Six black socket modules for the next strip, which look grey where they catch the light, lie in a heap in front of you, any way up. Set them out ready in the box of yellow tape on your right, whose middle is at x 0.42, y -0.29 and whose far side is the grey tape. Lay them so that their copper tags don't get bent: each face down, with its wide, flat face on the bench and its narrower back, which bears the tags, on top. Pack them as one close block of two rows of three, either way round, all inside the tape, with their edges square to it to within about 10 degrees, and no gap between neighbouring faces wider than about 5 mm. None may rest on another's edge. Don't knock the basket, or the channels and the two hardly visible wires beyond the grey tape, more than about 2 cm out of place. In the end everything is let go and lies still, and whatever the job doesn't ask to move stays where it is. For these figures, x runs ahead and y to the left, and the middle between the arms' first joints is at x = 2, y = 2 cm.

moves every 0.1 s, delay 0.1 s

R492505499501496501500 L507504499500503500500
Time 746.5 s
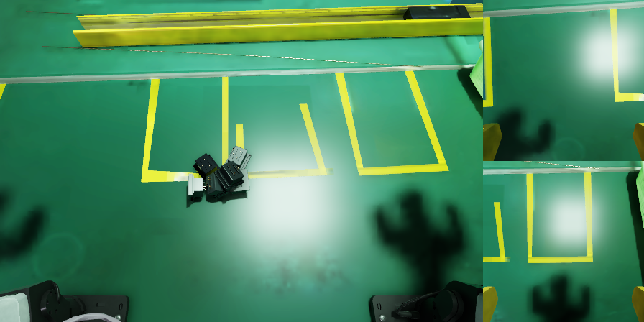C566 R589569307496589546600502504094 L413570306499590545600502499094

R484509498502492502500 L515508498500506499500
R474513497504487503500 L524512496501509499500
R466512495507482504500 L530511495503511499500
R460513494508479505466 L535511493504513498476
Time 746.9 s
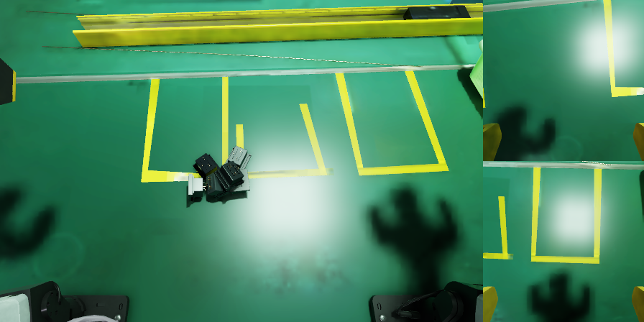C566 R585574307492589546599504511094 L417575305502591542600501493094

R458515493508478506466 L537512493503514498476
R467510494506483505485 L528508495503510498489
R467511494506483505500 L529509496503510497500
R464512495508481505500 L532511496503510497500
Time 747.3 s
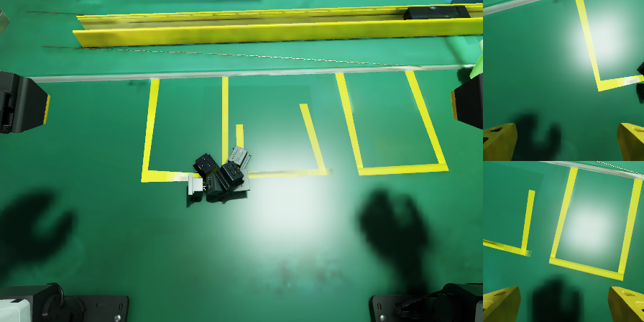C566 R574580306479585548595507530061 L427580303508591541598501478071

R470510494506484504500 L527508495502508497500
R468510493505483505500 L528509494502509496500
R464512495507481505500 L532510495503510496500
R469510494506484505500 L528508495502509496500
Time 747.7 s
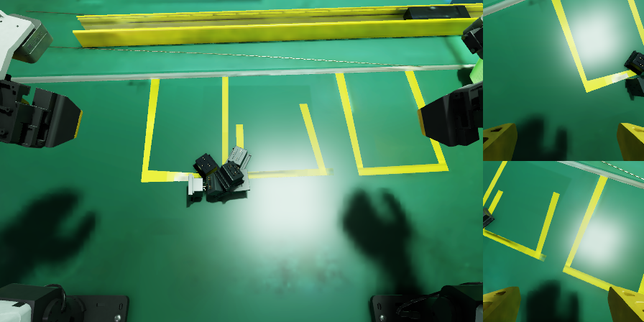C566 R563586305466581548587508548061 L437585302515590540594500465071

R468511492505483505500 L529509494502509496500
R465511493507481505500 L532511495502510495500
R470509493505483505500 L527509494501508496500
R469511492505483505500 L528509493501509496500
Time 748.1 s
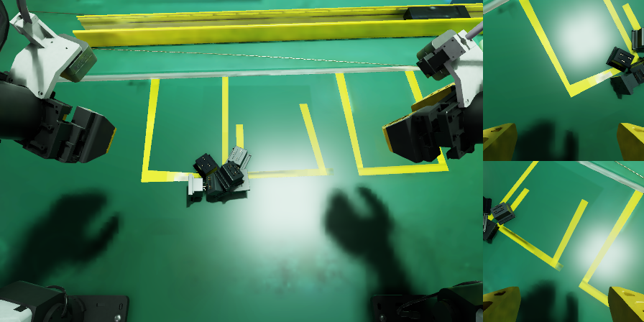C566 R553592303455578544578510562061 L446590301521590538589499454071

R465512494507481506500 L533511494502510495500
R470510492505484505500 L528509494501508496500
R470511491505483505500 L528510493500509496500
R466513492506481505500 L532511494501510495500
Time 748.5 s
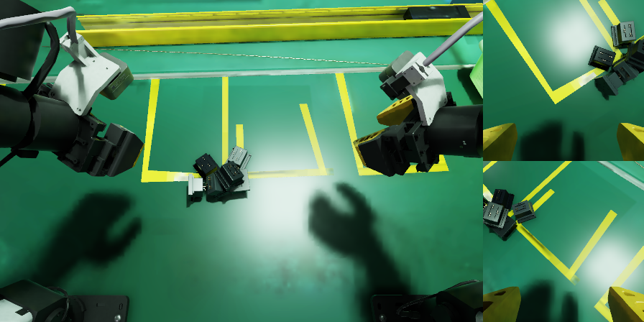C566 R545597303446574541568509573061 L454594300525590537584499446071

R471512492504483504500 L528511495500509496500
R469515491503482504500 L529514493499510496500
R465516493505481505500 L533516494499511496500
R471514492503484505500 L528514493498509497500
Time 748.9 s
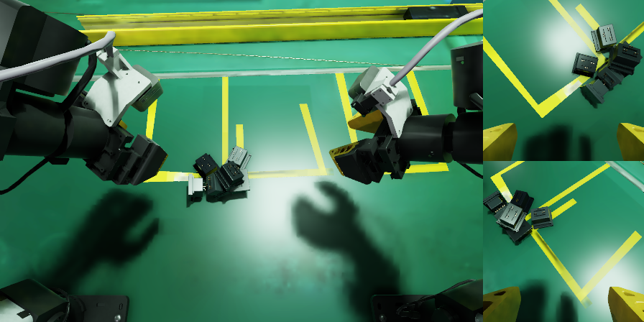C566 R536601302437569535554506584061 L463598299531588535577498437071

R473516490502484504500 L528514493498509497500
R472513492503484505500 L528512495499509496500
R471514491503483504500 L528513494499510497500
R480510491501487503500 L519510494498507498500
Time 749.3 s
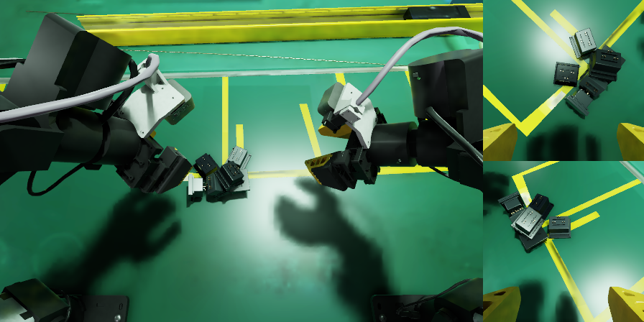C566 R527606301430566528540505591061 L471603298536588532570497429071

R484507492502489503500 L517508494499506498500
R484505494503490504500 L517506496499506497500
R484506494502490503500 L517507495499506497500
R486507493501491503500 L515506496499506498500
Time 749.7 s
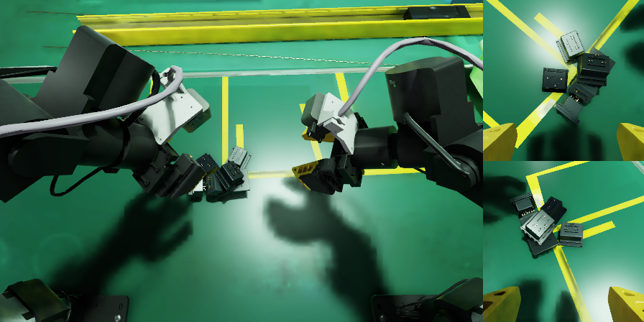C566 R522609300426564522531503595061 L476606297538588529566496425071

R487505494501492503500 L513505495499506498500
R488504494501492503500 L513504496499505498500
R489504494501493502500 L513504496500505497500
R489504494501493502500 L513505496500505497500
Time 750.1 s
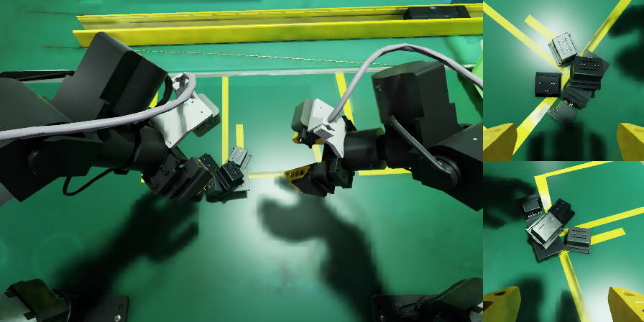C566 R519611299424563518526503597061 L479607297539588527563495423071

R490503494501494502500 L511504496499505498500
R493502495501495502500 L508503496499504498500
R495501495500496502500 L507501497499503498500
R496500496500497502500 L506499497500503498500
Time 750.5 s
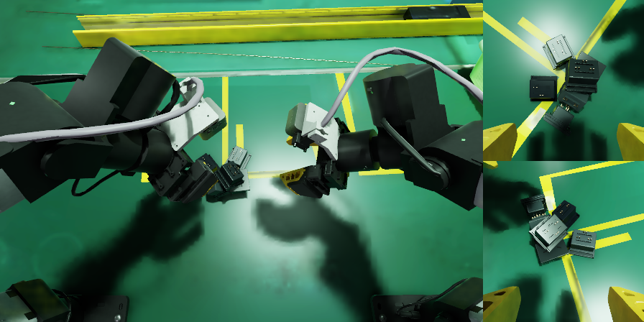C566 R517612299423562517523502597061 L480609296540588526562495422071

R496500496500497502500 L506499497500503498500
R496500496500497502500 L506499497500503498500
R497500496500497501500 L505499498
R497500497 L503500499
